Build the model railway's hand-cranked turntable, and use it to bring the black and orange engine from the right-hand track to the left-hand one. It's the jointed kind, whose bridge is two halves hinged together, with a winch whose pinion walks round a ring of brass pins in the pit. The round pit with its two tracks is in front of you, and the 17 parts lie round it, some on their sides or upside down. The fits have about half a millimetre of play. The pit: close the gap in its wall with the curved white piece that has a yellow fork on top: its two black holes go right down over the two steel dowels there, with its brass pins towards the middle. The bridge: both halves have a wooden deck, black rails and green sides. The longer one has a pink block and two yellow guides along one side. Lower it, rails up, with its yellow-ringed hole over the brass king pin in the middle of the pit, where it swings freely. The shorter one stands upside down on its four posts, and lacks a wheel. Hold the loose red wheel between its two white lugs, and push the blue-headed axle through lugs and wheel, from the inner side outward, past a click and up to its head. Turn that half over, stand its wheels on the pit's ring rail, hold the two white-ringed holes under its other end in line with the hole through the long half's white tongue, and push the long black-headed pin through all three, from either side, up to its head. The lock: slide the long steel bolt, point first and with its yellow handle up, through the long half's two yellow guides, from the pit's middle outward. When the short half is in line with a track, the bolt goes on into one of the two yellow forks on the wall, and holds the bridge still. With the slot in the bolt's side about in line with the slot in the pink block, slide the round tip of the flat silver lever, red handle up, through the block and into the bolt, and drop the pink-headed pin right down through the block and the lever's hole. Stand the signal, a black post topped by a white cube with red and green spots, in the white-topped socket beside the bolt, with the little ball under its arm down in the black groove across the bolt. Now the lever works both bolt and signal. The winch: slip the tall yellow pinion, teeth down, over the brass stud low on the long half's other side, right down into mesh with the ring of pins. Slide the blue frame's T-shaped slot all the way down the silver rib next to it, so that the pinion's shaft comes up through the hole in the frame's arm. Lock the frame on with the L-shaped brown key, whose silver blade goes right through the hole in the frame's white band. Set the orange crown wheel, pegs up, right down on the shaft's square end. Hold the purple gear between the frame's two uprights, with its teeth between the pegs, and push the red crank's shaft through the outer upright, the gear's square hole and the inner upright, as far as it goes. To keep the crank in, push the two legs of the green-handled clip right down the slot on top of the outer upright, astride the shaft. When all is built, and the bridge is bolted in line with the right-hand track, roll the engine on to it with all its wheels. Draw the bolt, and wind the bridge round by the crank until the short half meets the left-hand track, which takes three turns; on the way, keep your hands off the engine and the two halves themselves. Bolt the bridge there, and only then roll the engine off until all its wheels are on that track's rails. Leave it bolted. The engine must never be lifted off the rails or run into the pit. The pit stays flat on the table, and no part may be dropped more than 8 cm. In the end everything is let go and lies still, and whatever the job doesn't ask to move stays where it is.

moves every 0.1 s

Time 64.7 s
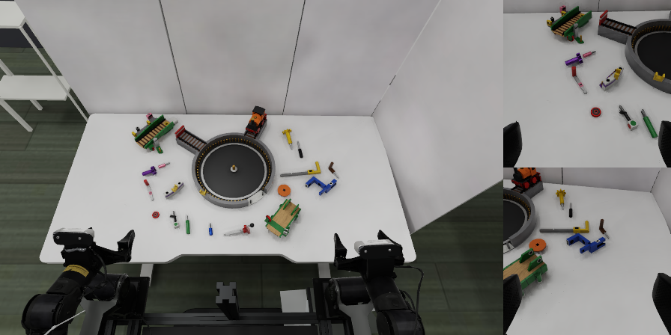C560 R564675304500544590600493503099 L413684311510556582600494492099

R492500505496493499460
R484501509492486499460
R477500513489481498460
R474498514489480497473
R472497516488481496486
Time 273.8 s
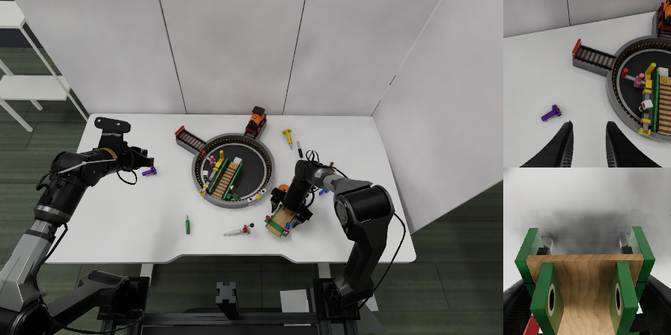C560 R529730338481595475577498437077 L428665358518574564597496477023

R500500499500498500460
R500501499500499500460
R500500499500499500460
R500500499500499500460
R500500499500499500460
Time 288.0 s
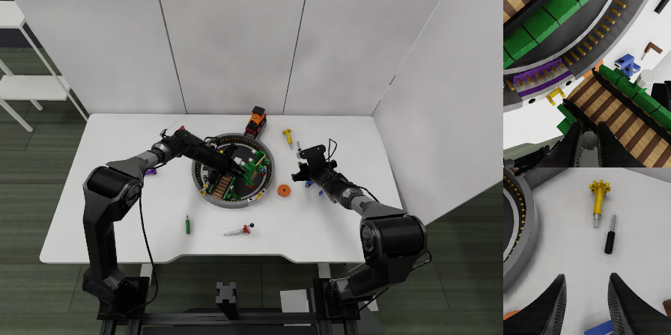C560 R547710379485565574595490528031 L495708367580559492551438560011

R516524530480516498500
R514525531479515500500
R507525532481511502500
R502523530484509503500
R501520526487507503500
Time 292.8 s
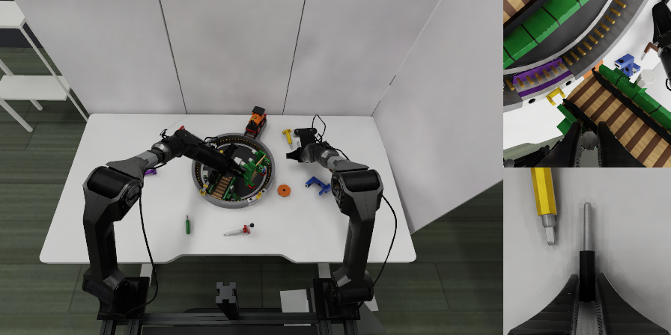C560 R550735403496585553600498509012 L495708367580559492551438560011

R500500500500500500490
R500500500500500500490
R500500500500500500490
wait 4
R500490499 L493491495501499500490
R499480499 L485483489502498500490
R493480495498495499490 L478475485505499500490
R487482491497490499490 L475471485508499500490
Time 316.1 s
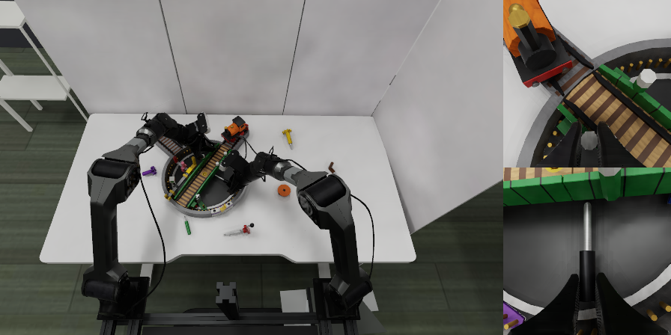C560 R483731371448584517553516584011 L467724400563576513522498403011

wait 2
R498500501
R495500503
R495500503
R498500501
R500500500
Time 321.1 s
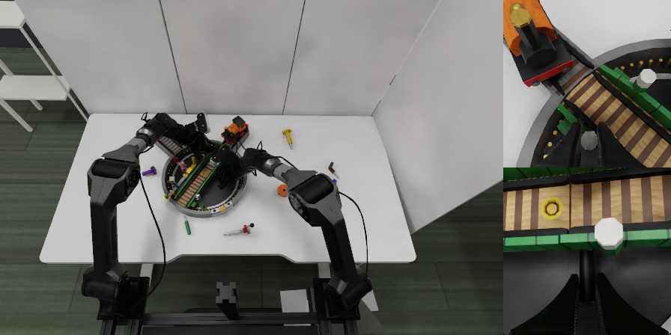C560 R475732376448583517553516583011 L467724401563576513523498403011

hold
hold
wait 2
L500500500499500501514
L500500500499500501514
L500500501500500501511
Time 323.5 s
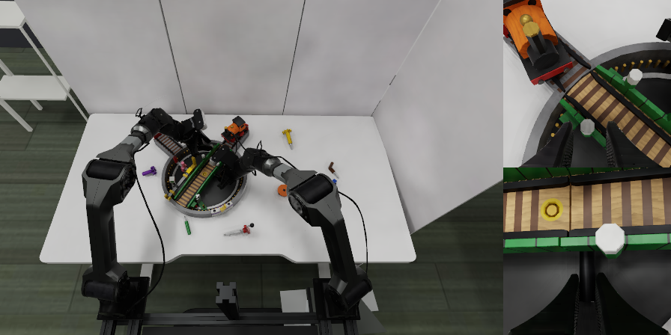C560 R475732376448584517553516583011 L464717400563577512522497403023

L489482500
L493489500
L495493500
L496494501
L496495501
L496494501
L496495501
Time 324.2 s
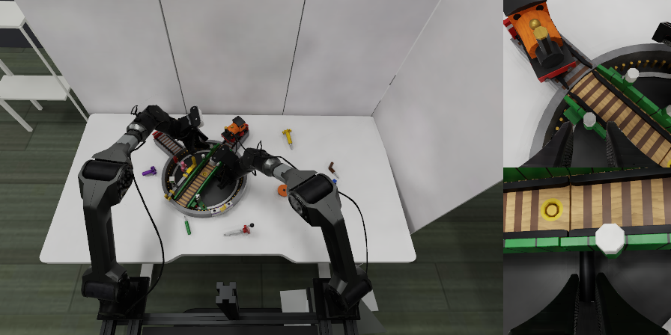C560 R475732376448584517553516583011 L462715399563577512523497403023

L496496501
L498497501
L498499500
hold
hold
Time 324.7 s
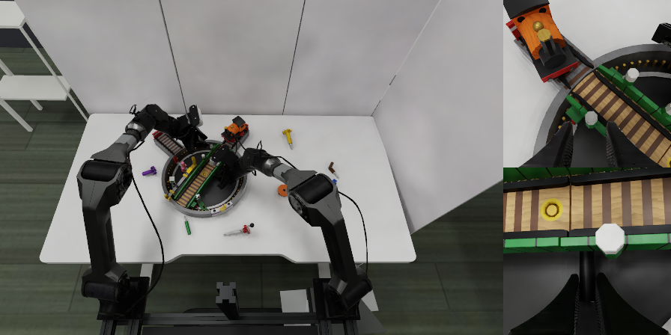C560 R475732376448584517553516583011 L462714400562577513523498403023

hold
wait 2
R500499501500500500507
R499499501
hold
R498499502
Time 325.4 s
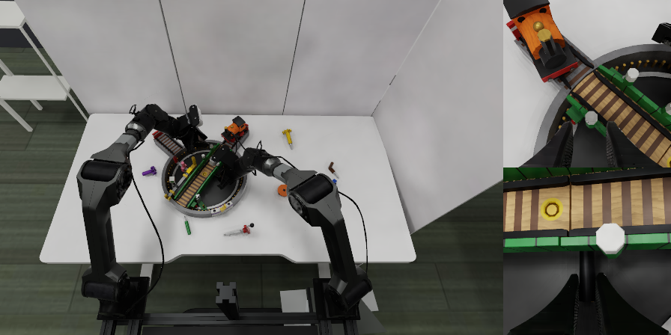C560 R475732376448584517553516583012 L462714400562577513523498403023

R498500502
R498500502
R497500502
R496500502
R496500502
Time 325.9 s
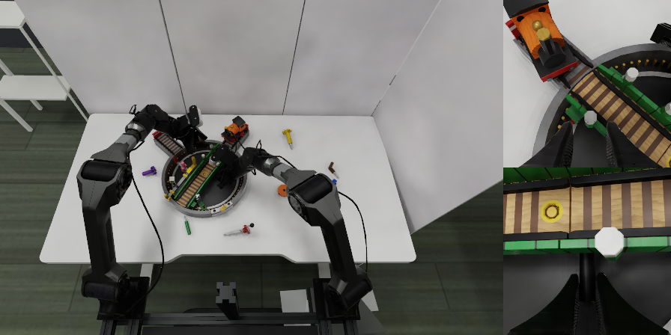C560 R475732376448584516553516583012 L462714399562577513523498403023

R496500502
R497500502
R497500501
R498500501
R498500501
R498500501
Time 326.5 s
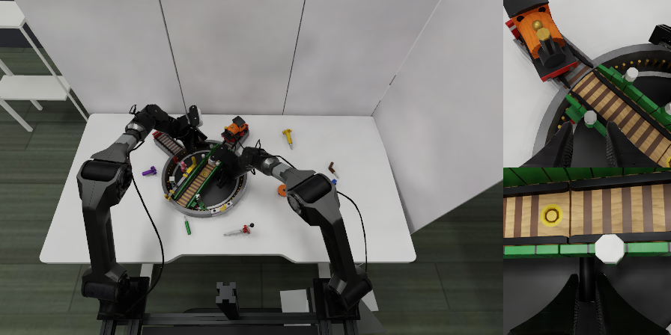C560 R474732377448584516553516583012 L462714399562577513523498403023

R498500501
hold
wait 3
R499500501
R497499501
R497500502
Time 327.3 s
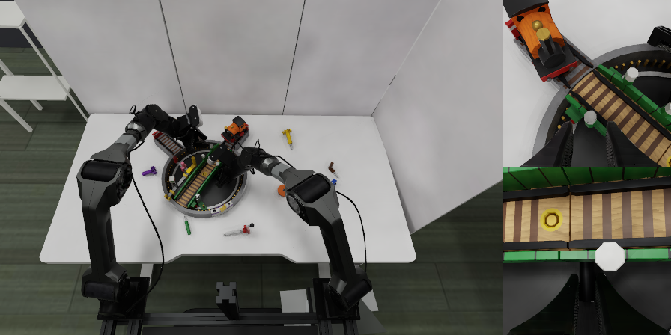C560 R473732377448584517553516583012 L462714399562577513523498403023

R497500502
R498500501
hold
hold
hold
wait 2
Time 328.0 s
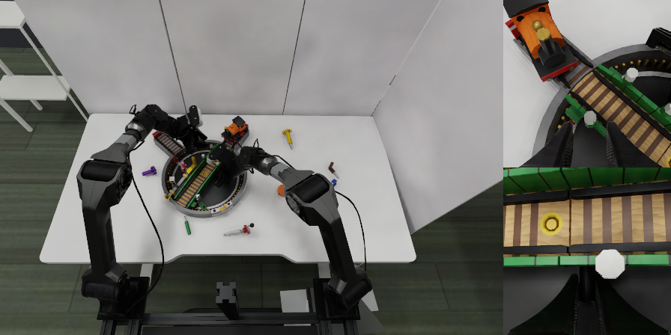C560 R473732377448584517553516584012 L462714399562577513523498403023

R499500500500500500514
R499500500500500500514
R500500500500500500509
hold
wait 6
R506491498 L500500500500500501505
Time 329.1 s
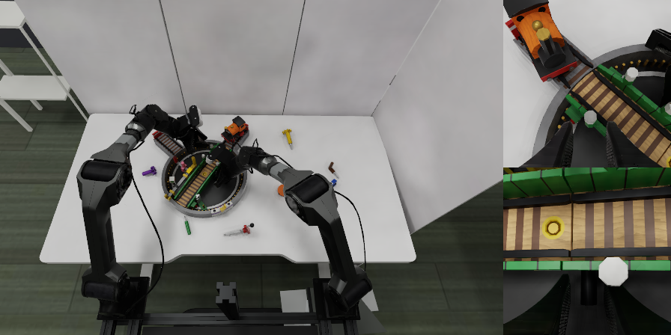C560 R472731377448584517552516584025 L462714399562577513523498403025

R512481497499501501500 L500500501500500501505
R516468498501504503500
R520458502503506505500
R516464504503506506500
R514472511507511508505 L507494506498494502500
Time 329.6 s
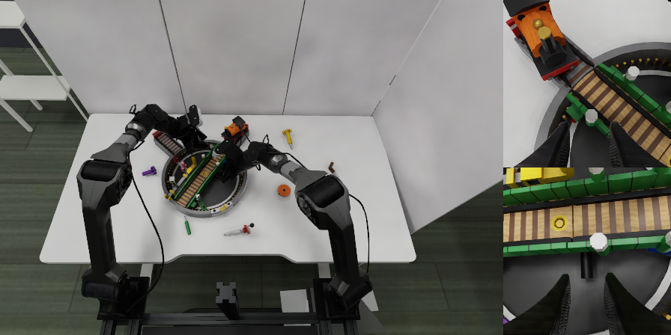C560 R478720377445581521556517581026 L461713400562578513523498403028

R513479518510515509505 L514489511497489505500
R516484523513518509500 L521485515496483506500
R519485527515520508500 L526484517496480506500
R523488527515521505500 L526486519497477505500
R524491526514521503500 L524489518498478503500
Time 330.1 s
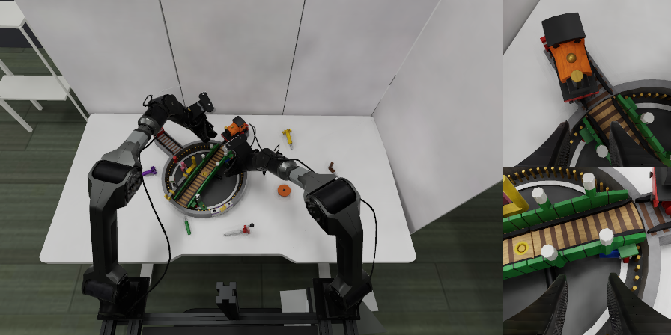C560 R485717384447571547574511567029 L469705406551583523546497411028

R519493519510515501500 L517495514498483502500
R517496515508513500500 L514499512499486501500
R515497512507511499500 L512501511500488500500
R515498511507511498500 L513502509500489500500
R513498509506509498500 L513501509501491500500
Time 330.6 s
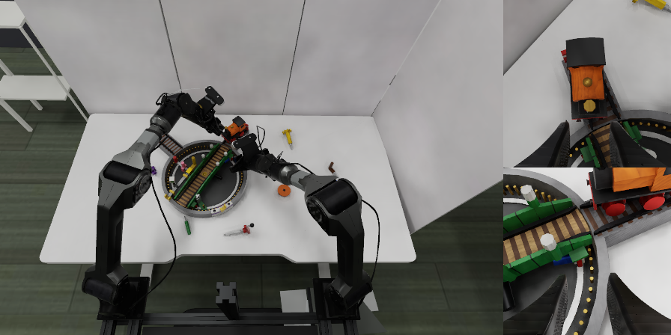C560 R492718390458566562585504553029 L474703410544584531562497421028

R508498506504506499500 L510502507501494500500
R506499504503505499500 L508505506501497500500
R505501503502504499500 L506509505
R506504503502505498500 L506511505
R506506503501505498500 L506512504
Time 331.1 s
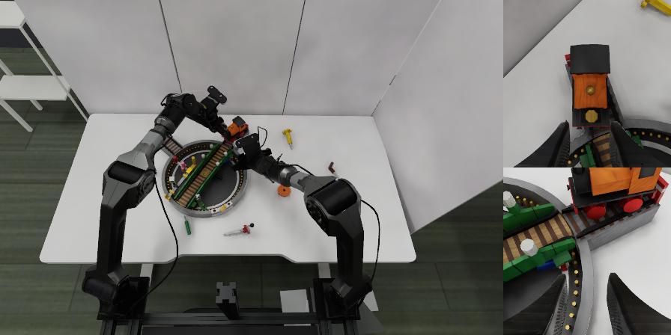C560 R494718392463564567588501547029 L476704412543584533565497424028

R506507502501504498500 L506511504
R504506501500502498500 L506508503
R502504500 L505507502
R501503499 L505505501
R501502499 L505504501
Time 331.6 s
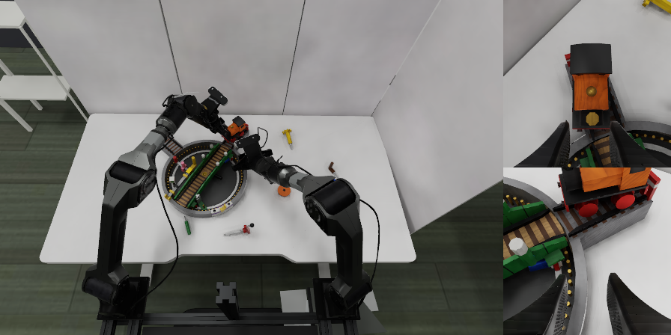C560 R495719392466565568590500545029 L476706412543584533565497424028

R501502500 L505504501
R500502500 L505504501
L504504501
L502504501
L500502501
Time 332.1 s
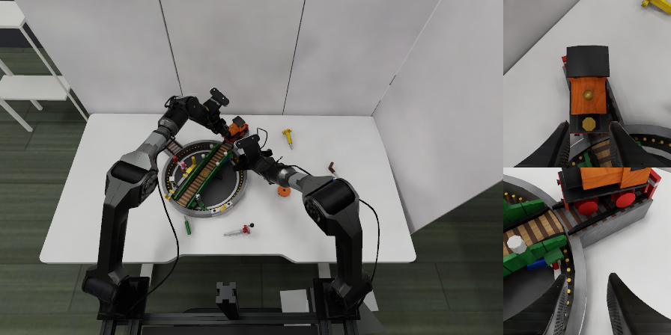C560 R495719392466565568589500545029 L478707412543584534565497424028

hold
hold
hold
L501503502503500497500
L502508503505500495500
L503510503506500493500
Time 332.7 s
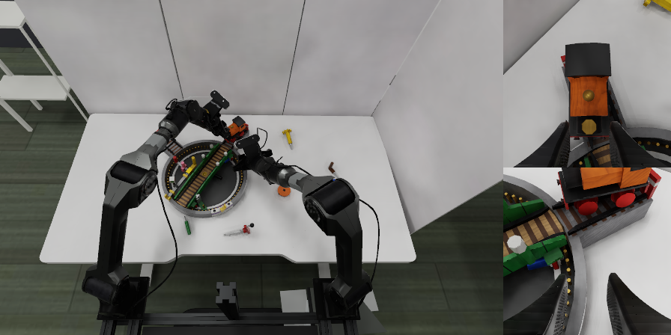C560 R495719392466565568589499545029 L478710413545582536565498424028

L503505504506500493500
L502500505506499493500
L501498505506499494500
L501499504505499494500
L501499503504499494500
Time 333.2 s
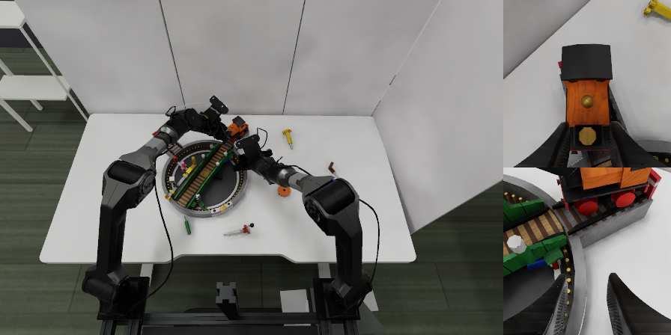C560 R495719392466565568589499545029 L480714414550576541564499423028

L500498502503499495500
L499496502503499496500
L498494502502499497500
L498493501
L498493501
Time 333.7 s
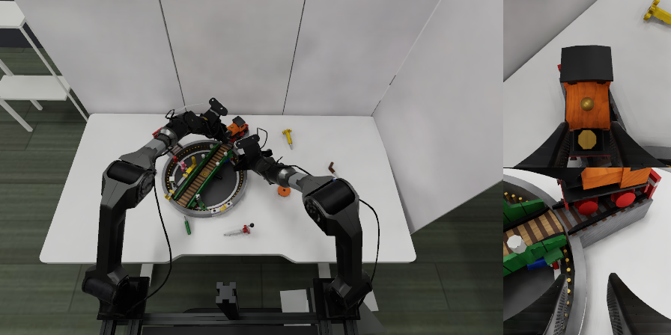C560 R495719392466565568589499545029 L480715414552574543564499424028

L498493500
L498494500
L498495500
L499497500
hold
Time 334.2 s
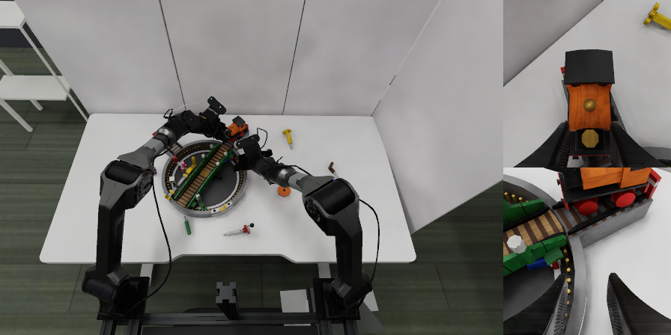C560 R495719392466565568589499545029 L480713414553573544565498424028

hold
hold
L500500500500500500494
L500500500500500500494
L500500500500500500488
L500500500500500500488
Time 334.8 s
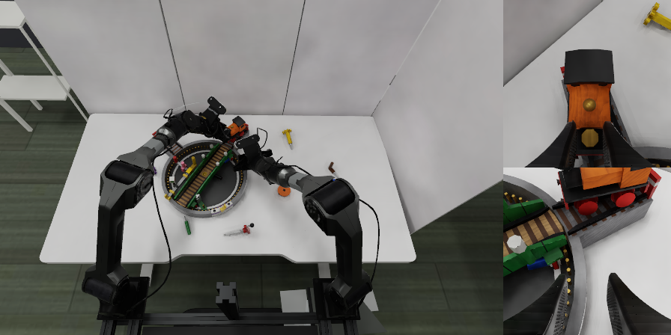C560 R495719392466565568589499545029 L480714414553573543565498424016

L500500500500500500490
L500500500500500500492
L500500500500500500494
L500500500500500500495
L500500500500500500495
L500500500500500500504
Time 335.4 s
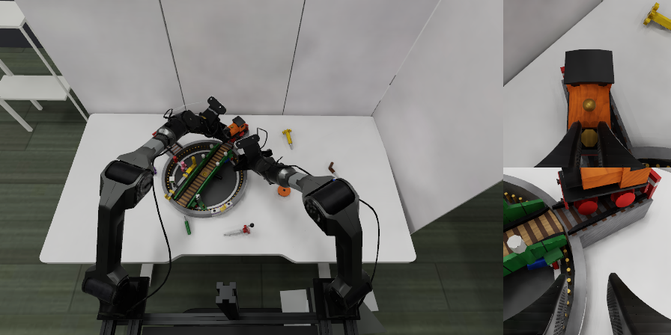C560 R495719392466565568589499545029 L480713414553573543565498424011

hold
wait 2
L501499501499500501500
L501499501498500503500
L502499501497500504500
L502499502496501504500
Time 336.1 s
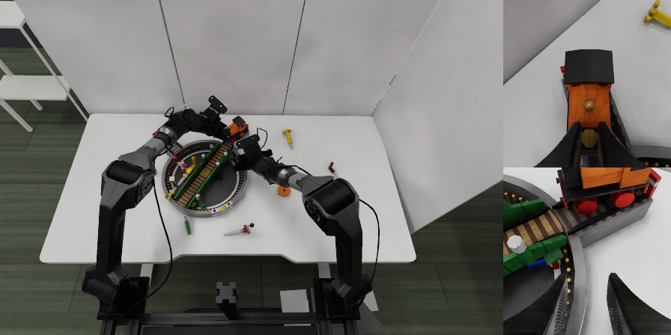C560 R495719392466565568589499545029 L480713414551575542565498424011

L502499502496501504500
L502499502496500504500
L503499501496500505500
L503499502496500505500
L503499502497500505500
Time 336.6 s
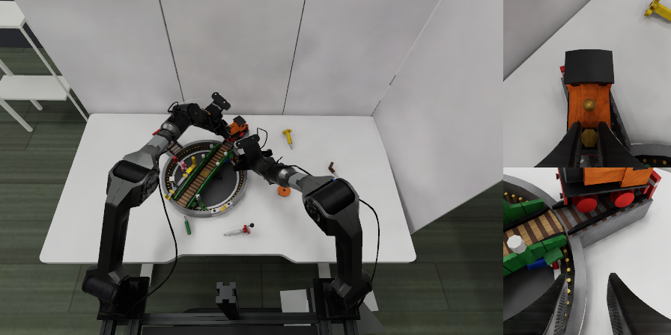C560 R495719392466565568589499545029 L481712415548580537565497424011

L503499501497500504500
L502500501498500503500
L502500501
hold
hold
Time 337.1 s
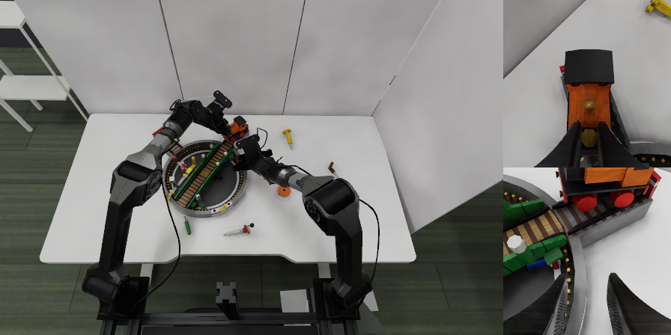C560 R495719392466565568589499545029 L481712415546582536565497424011

hold
hold
hold
hold
hold
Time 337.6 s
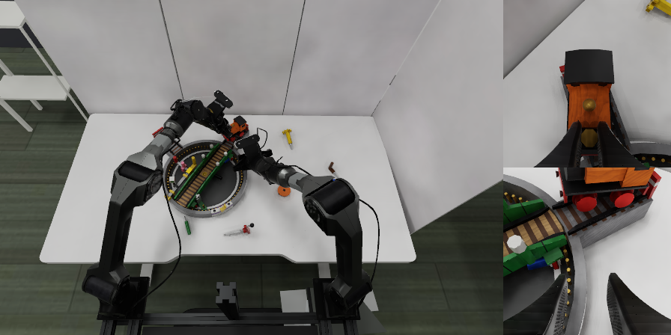C560 R495719392466565568589499545029 L481712415545582535565497424011

hold
L501501499500497500500
L502500499500494500500
L502500498500492500500
L501500497500491500500
L501500497500490500500
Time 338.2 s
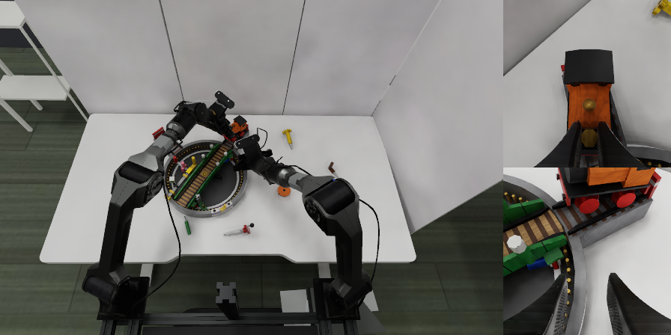C560 R495719392466565568589499545029 L482712415541582539571498429011

L502500497500490500500
L501500497500490500500
L501501497500491500500
L501501497500491500500
L501501497500491500500
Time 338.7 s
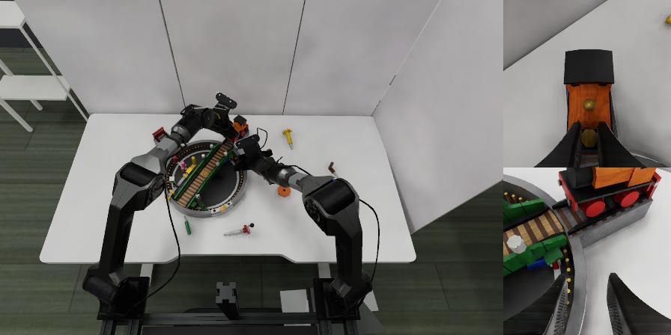C560 R495719392466565568589499545029 L483712414536582544579498439011

L500501497500492500500
L500501496500492500500
L499501497500494501500
L499500497500496501500
L498500497
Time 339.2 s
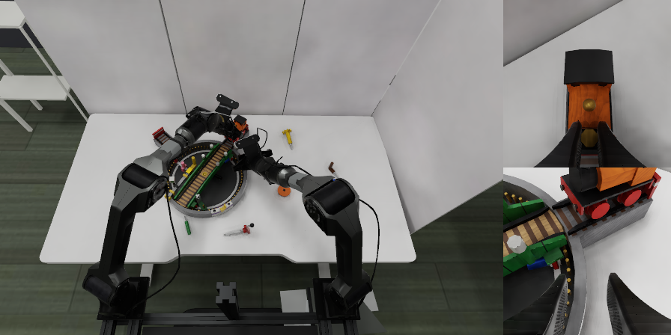C560 R495719392466565568589499545029 L484712414532582548584498446011

L497501497
L497501498
L497500498
L497500498
L498501498
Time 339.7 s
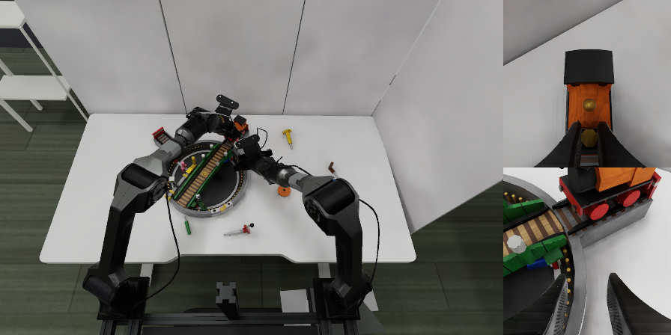C560 R495719392466565568589499545029 L484712414532582548585498447011

L498501499
hold
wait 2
L499501500501500499500
L499502500502500498500
L499503500503500497500
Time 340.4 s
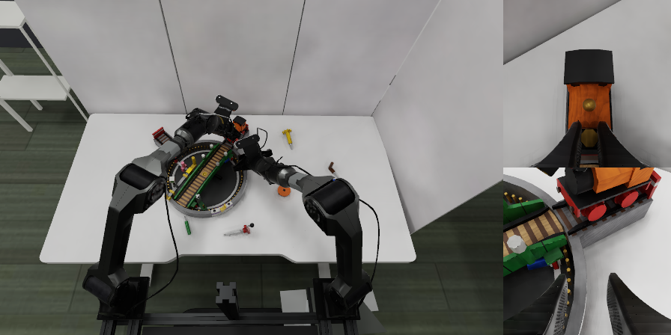C560 R495719392466565568589499545029 L484712413532581549585499447011

L499503500504500496500
L499503500504500497500
L499503500504500496500
L499502500503500497500
hold
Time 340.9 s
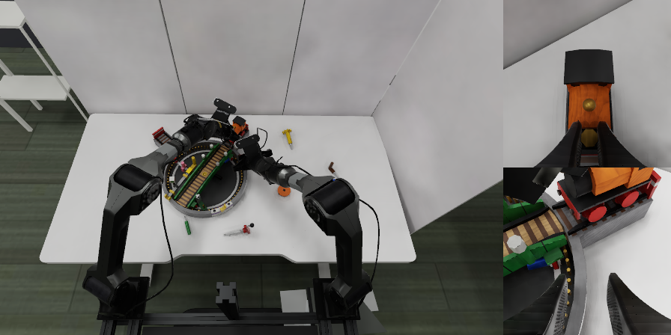C560 R495719392466565568589499545029 L483713413535577553584499446011

hold
hold
hold
hold
hold
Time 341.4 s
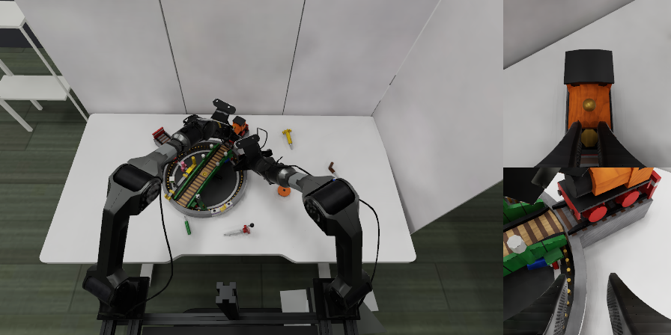C560 R495719392466565568589499545029 L483713413536577553584498446011

hold
hold
L500501500500500500514
L500501500500500500514
L500500500500499500509
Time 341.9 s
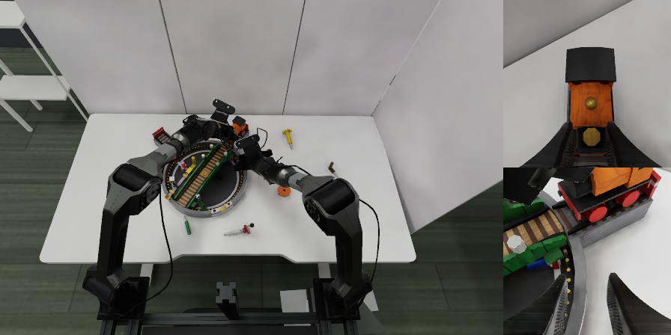C560 R495719392466565568589499545029 L483713413535577553584498446023

hold
hold
L502499500
hold
hold
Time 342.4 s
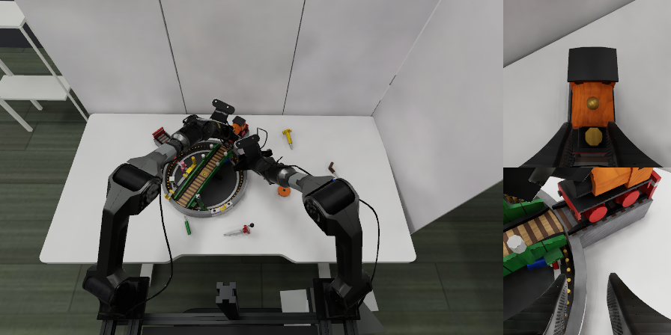C560 R495719392466565568589499545029 L483713413535577553585498447024

L502499500
L502499500
hold
hold
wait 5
L501489502
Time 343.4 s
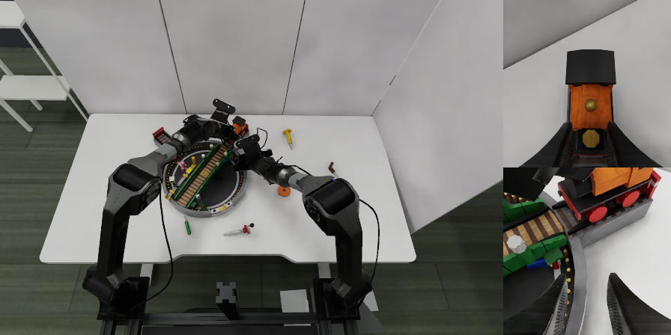C560 R495719392466565568589499545029 L483712413535577554585498447024

L503478505
L499460503500499499500
L494449500500498499500
L475449489496492498505
L458450480494487498505
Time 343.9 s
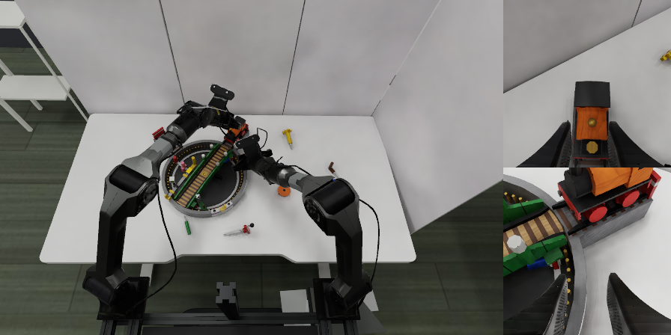C560 R495719392466565568589499545029 L482696413535576555587496450027

L451466477491485498500
L449484477489484499500
L453497477488485500500
L454505476487485501500
L456508475487485501500
